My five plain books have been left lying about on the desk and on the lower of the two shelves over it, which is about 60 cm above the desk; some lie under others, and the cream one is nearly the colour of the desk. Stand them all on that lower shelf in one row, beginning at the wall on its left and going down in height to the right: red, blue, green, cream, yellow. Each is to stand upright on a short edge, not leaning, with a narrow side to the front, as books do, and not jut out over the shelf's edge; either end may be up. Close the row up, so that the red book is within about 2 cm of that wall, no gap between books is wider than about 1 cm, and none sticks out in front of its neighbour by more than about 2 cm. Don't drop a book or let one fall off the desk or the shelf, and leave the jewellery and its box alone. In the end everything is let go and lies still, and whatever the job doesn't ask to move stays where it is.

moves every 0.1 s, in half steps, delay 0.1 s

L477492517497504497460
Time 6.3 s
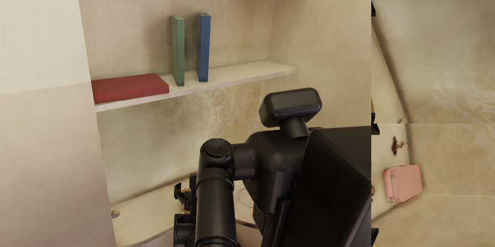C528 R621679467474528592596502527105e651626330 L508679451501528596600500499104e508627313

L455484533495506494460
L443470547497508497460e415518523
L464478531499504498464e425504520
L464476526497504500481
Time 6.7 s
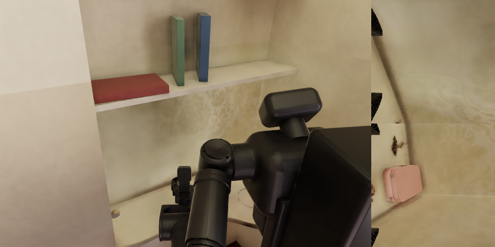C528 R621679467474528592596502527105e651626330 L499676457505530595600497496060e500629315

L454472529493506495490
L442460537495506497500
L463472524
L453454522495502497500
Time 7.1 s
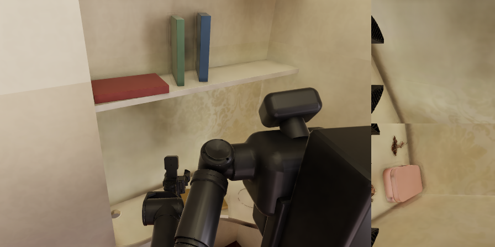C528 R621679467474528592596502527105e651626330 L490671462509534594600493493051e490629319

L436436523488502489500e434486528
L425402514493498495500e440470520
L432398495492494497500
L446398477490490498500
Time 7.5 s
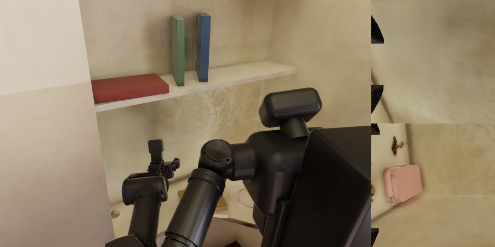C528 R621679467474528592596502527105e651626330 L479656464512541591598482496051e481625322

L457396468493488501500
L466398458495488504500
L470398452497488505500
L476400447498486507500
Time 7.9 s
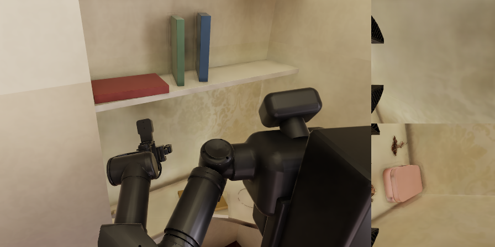C528 R621679467474528592596502527105e651626330 L473635456505544589598480504051e482615319

L479402444498486507500
L486406441499486508500
L485404439499484508500
L488404439499484508500
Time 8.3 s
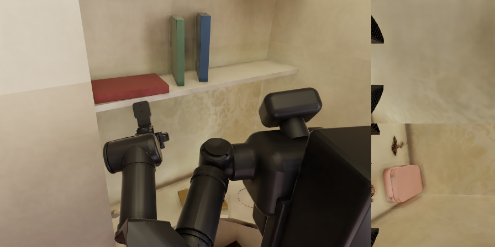C528 R621679467474528592596502527105e651626330 L471615444495545589597483514051e492605313

L486404441499486511500
L486402444502486511500e542470488
L486400444502486511500e533472493
L486398446503486510500
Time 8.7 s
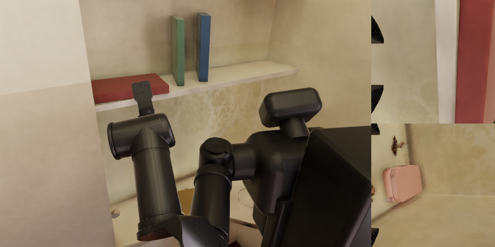C528 R621679467474528592596502527105e651626330 L469595432484544589597488523051e502597309

L484396448502486509500
L485398449502486509500
L485398449503486510500e511462504
L487398451503486510500e501464507
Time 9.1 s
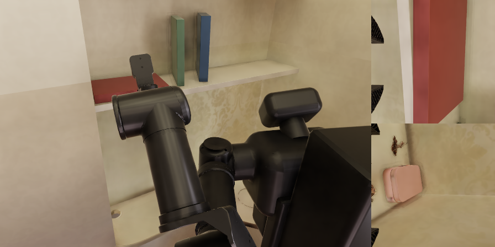C528 R621679467474528592596502527105e651626330 L466575421472541587594494533051e509588309

L487394454503488510500
L485396455503486510500
L485396455503486510500
L492440475502492506500
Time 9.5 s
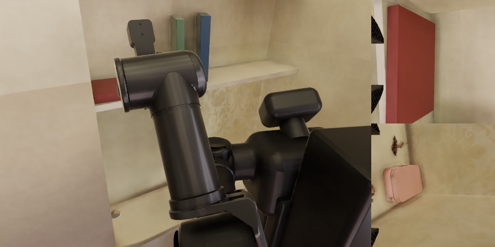C528 R621679467474528592596502527105e651626330 L463553411462536585591499541051e511580310

L498480494
hold
hold
L492502528495502497500
L483504557489502496500
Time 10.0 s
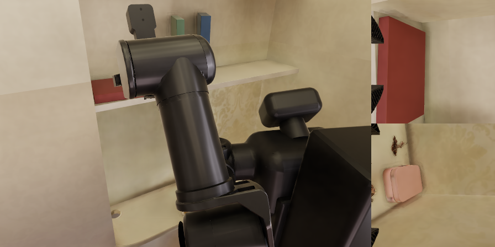C528 R621679467474528592596502527105e651626330 L462551412461536585591500542051e511575312

L476508571486502493500
L484506546490500495500
L484506546490500495500
L480504559490500495500e465450536
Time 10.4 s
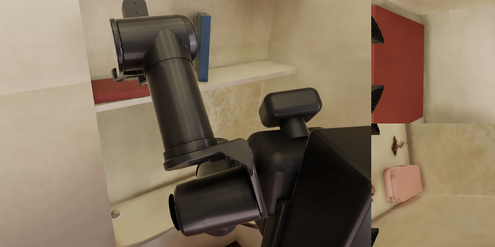C528 R621679467474528592596502527105e651626330 L458551423463543582591500542051e507564318

L476510571488502495500e458442546
L487506546492502497500
L485504544492500497500
L481504558489502496500
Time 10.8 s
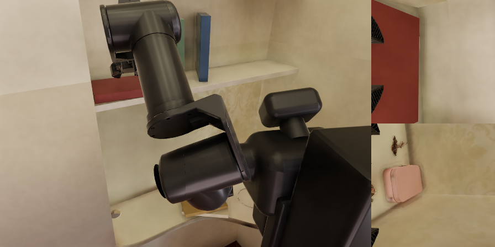C528 R621679467474528592596502527105e651626330 L454553436465551579591500541051e502553327

L479510571485502495500
L485506547490500495500
L485508547492502497500
L480508559490502495500
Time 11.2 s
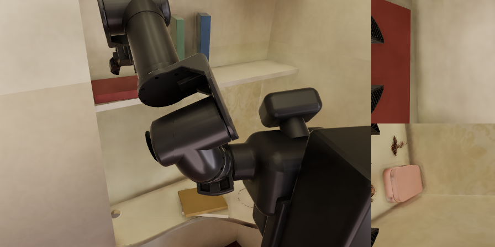C528 R621679467474528592596502527105e651626330 L451554445467557575591500540051e498546336

L479514571488502495500
L488508547492500497500
L487510546492500497500e500466555
L481512558489502496500
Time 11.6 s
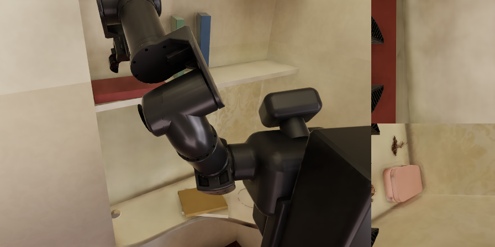C528 R621679467474528592596502527105e651626330 L447556458470563571592500539051e494538349

L474520567486500496500
L485516544492500497500
L487520543492500497500e506480553
L483524554492502497500e505478564
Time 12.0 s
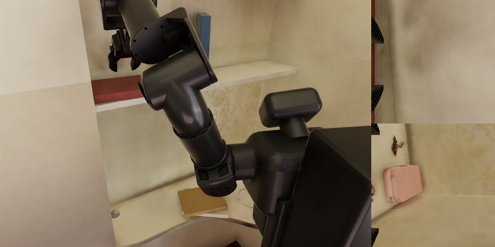C528 R621679467474528592596502527105e651626330 L444558468472568568592499539051e493533360

L478530551492500499500
L485538526
L493544511
L507532489e511500480
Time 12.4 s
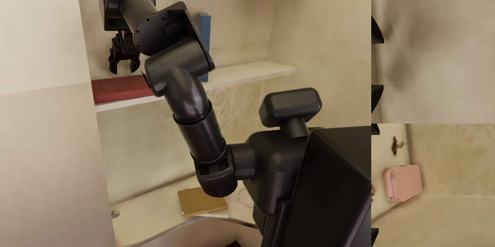C528 R621679467474528592596502527105e651626330 L441566475472570565592501539051e494532366

L516512473e522498473
L521498466
L524502464
L526504462
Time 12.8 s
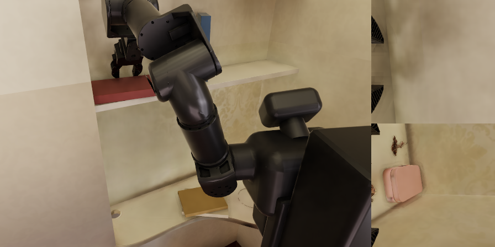C528 R621679467474528592596502527105e651626330 L445566469472570566592500539051e497532360

L526506459
L521508463
L518508466
L510498481
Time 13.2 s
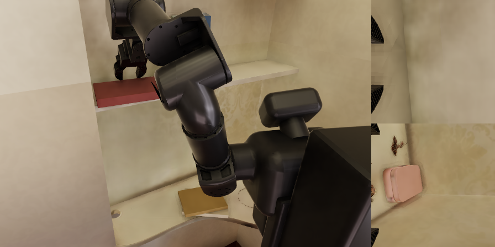C528 R621679467474528592596502527105e651626330 L449566463472569567592500539051e499533355

L503490495e490500506
L500472500e490496516
L501456502
L500470500
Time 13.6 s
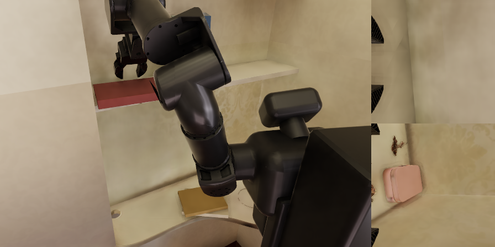C528 R621679467474528592596502527105e651626330 L449561462473571565592500539051e499533355

L500490500
hold
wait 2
L490498482508506512500
L479494463515510524500
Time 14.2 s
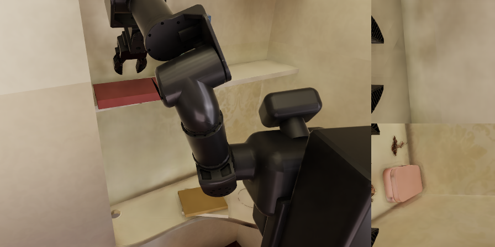C528 R621679467474528592596502527105e651626330 L448560461470568567593503538051e498536352

L482492452519514528500
L487492454516514531500
L491490455513514531500e492570417
L492488454513514531500e500572423
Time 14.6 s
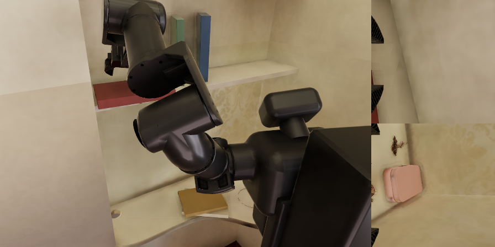C528 R621679467474528592596502527105e651626330 L444558451464553576593521530051e493549335

L492492451512512532500
L497492453512512532500
L502490453509514532500
L505490454507514533500e507586449
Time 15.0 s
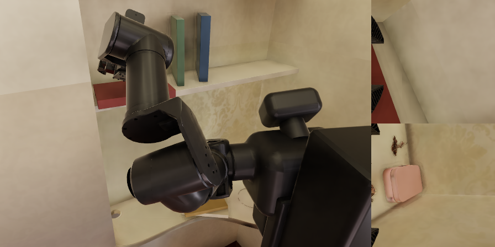C528 R621679467474528592596502527105e651626330 L442556441459538583588542524051e493565322

L509490452506514532500e516582454
L511490451505512533500
L518488453502514533500
L526488454499514533500
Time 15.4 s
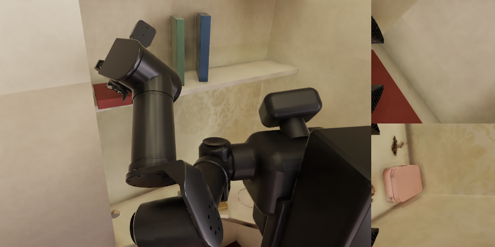C528 R621679467474528592596502527105e651626330 L444554431460527587577562516051e494582314

L526488457500514534500
L526492459500514534500
L528500465499514533500e516582489
L529506470499514533500e516582494
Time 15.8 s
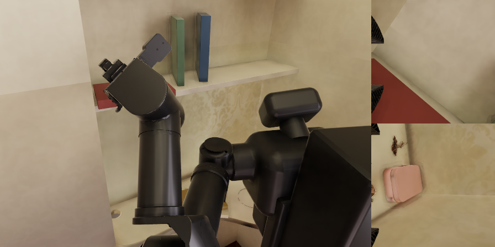C528 R621679467474528592596502527105e651626330 L450552423463519591559580508051e495599311

L528514474499512533500
L529518478499512533500
L531526487500514534500
L530532492502514533500
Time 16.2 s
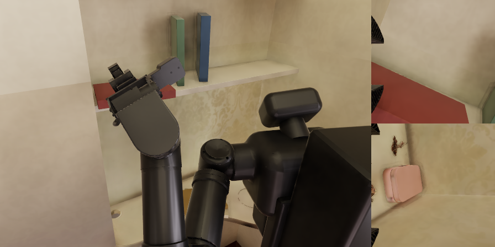C528 R621679467474528592596502527105e651626330 L455555418467511594537593502051e498616312

L533542501500512531500
L532548507502512533500e498608544
L532550512502514533500e497608555
L531546518505514533500
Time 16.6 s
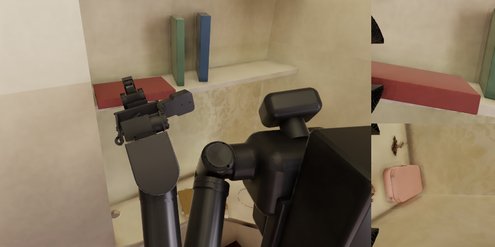C528 R621679467474528592596502527105e651626330 L461565419473505596513599499051e498635319

L519528513503508519500
L510514523501504507500
L502510533501502507500e479514518
L503512537501504507500e476514521
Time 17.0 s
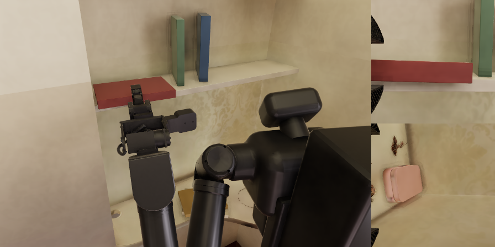C528 R621679467474528592596502527105e651626330 L463569423475501597502600500051e498644324

L504506526
L503502521
L498500520
L500502518
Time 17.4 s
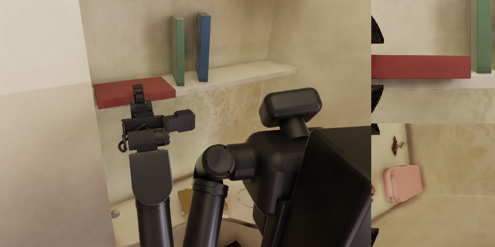C528 R621679467474528592596502527105e651626330 L463570428476500597500600500051e495645326

L500502516
L499502517
L499502517
L500502516
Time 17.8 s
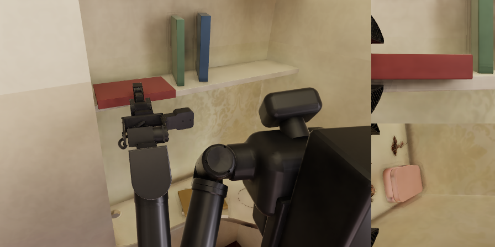C528 R621679467474528592596502527105e651626330 L462570431476500597500600500051e493644326

L502500509
L503500503
hold
hold
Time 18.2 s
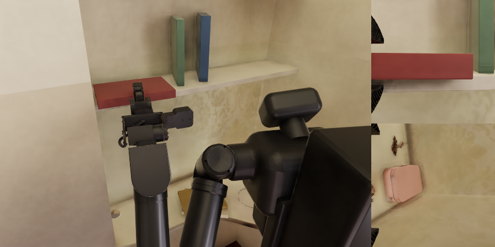C528 R621679467474528592596502527105e651626330 L462570432476500597500600500051e492643326

L501500502500502500460
L501500502500502500460
L501500502500500500460
L501498502500500500473
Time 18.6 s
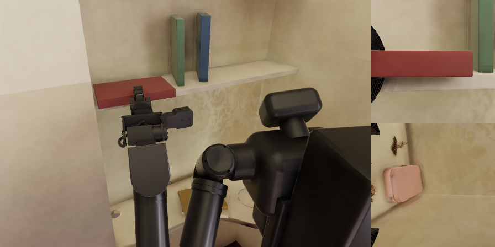C528 R621679467474528592596502527105e651626330 L462571432477500597501600500028e492643326

L500498500501500502473
L500498500501500502473
L498482501502500499490
L500464503505498496490
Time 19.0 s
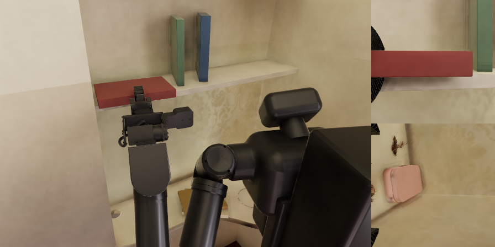C528 R621679467474528592596502527105e651626330 L463570432477500597501600500028e490641326

L496452511510502487490
L496450517513506478490
L492454518513508473490e460460500
L490458516515508471490e466464500
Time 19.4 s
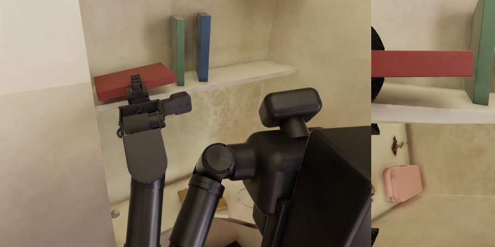C528 R621679467474528592596502527105e651626330 L462560435481495598517598508028e482635326

L485462513514508470490
L484462511512508468490
L481462508512504468490
L480462507512502468490
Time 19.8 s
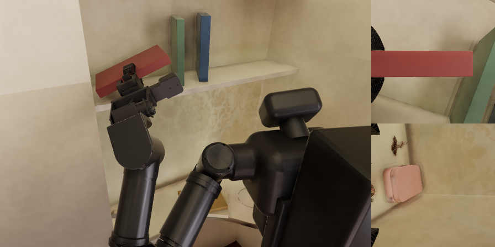C528 R621679467474528592596502527105e651626330 L459552438484490598541590516028e475629328

L479464503512502468490
L477466501512502468490
L473466499513500466490e475472511
L472468498513500466490e475470511
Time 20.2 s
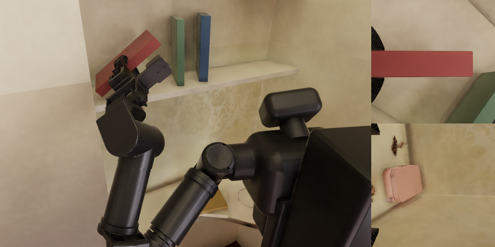C528 R621679467474528592596502527105e651626330 L454546439483486597563574522028e468624332

L470470496511498467490
L470472496512498468490
L472474495512498468490
L469478495511498467490
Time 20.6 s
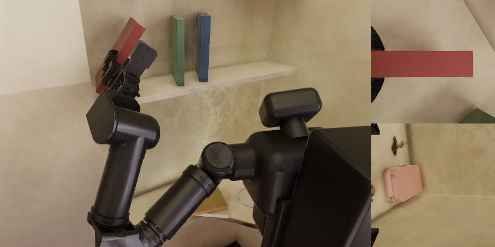C528 R621679467474528592596502527105e651626330 L448542439477483596579554528028e463618335

L469478495511494467490
L469482495511492467490
L475486495511492467490
L472488495511492467490
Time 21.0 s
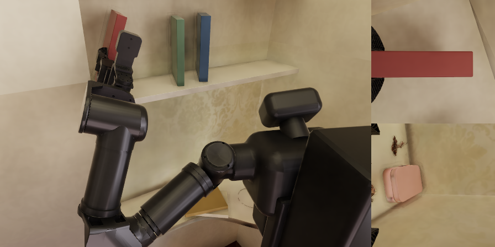C528 R621679467474528592596502527105e651626330 L442539438468483593588530536028e460614337

L475494498512490468490
L476496500512488468490
L482508500509490474490
L484510500507494481490
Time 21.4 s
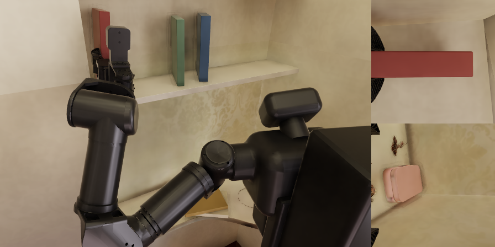C528 R621679467474528592596502527105e651626330 L437539438457484589589507545028e461611335

L489512499505494485490
L494506500503496492490
L498506501
L500508500
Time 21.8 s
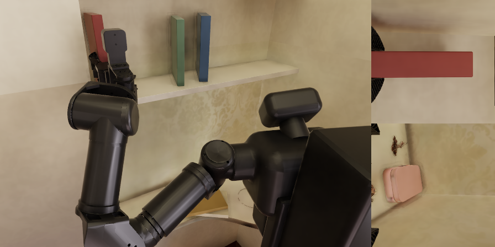C528 R621679467474528592596502527105e651626330 L435541438453486587588500547028e463612333

L502510499
L502508499
L500506500
L500504503
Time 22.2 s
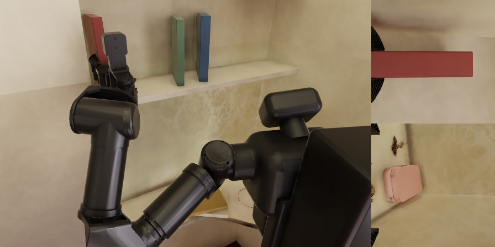C528 R621679467474528592596502527105e651626330 L435542437453484587588499547028e464614333

L500504503
L500504503
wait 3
L501502502498502501514
L500502500498502501511
L500500500500500500509
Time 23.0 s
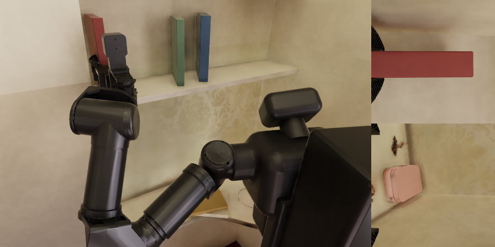C528 R621679467474528592596502527105e651626330 L435543438454485588589500546035e464614333

L499496498
hold
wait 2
L515498474
L528498450
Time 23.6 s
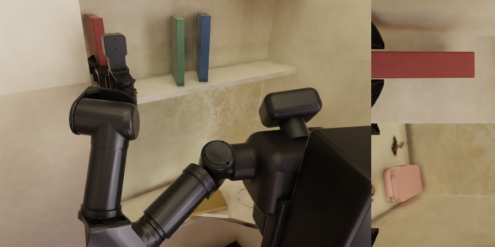C528 R621679467474528592596502527105e651626330 L436543436454485588589500546037e465614331

L533494434
L536496435
L526496451
L541500483501502502500
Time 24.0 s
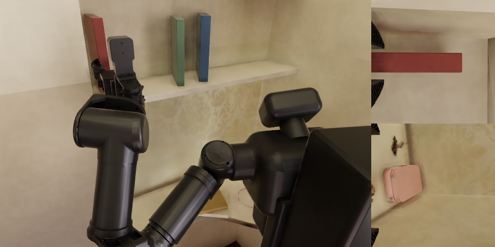C528 R621679467474528592596502527105e651626330 L443543424454484587588500547037e471616327

L563504506500508500500
L564504511498508501500
L560504517498508501500
L562506526501510502500
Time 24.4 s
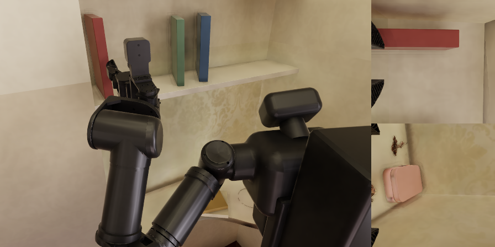C528 R621679467474528592596502527105e651626330 L456543426460484590591500541037e473616324

L561508532501510502500
L563510530500510500500
L564510532498510501500e506484492
L563510533498510501500
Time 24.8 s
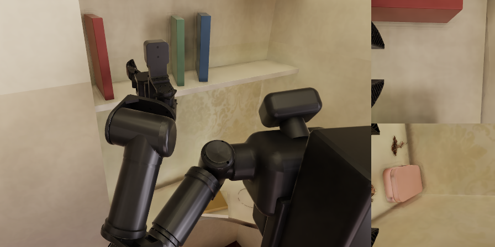C528 R621679467474528592596502527105e651626330 L471545433468484593595499533037e474614324

L563512533498510501500
L562510536498510501500
L562510536498510501500
L561510540498510501500
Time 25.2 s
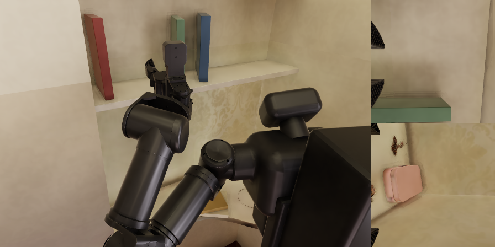C528 R621679467474528592596502527105e651626330 L482546439474484595596500527037e472610324

L555510543498510501500
L548510541497508500500
L532508528499506498500
L524506525
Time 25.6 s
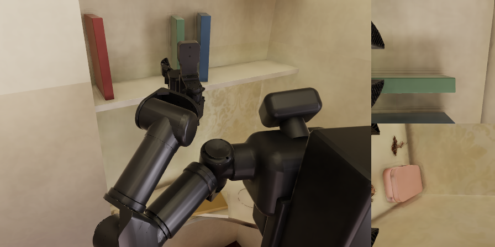C528 R621679467474528592596502527105e651626330 L491547447479484596598499521037e467604328

L518504527498504501500
L518506527
L513504521
L511504516500502500500e477490525
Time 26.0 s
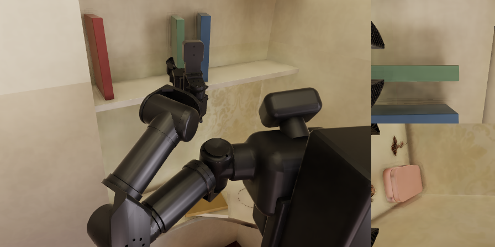C528 R621679467474528592596502527105e651626330 L494548451481484597598500519037e464600331

L510504515e475494526
L512502514
L509502513500502500500
L509502513
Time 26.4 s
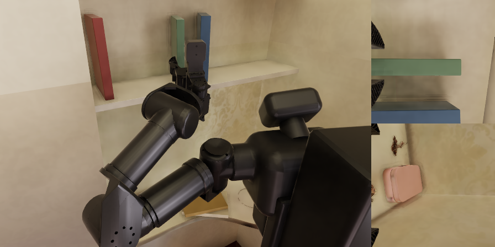C528 R621679467474528592596502527105e651626330 L496548454482483597598500518037e461598335

L506504510
L504504505
Le492504509
Le492504509
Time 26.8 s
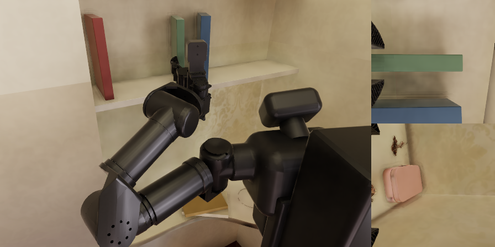C528 R621679467474528592596502527105e651626330 L497548455482484597598500518037e460597336

hold
hold
hold
L494500524500500500513
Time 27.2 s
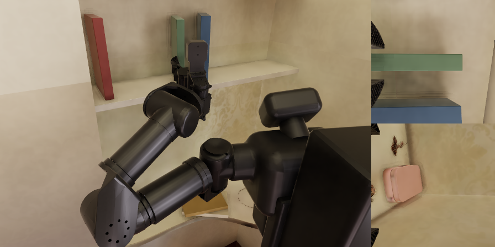C528 R621679467474528592596502527105e651626330 L497548456482483597598500518039e458595339

L489500546500500500513
L490506553496500498509
L492508546
L494504536
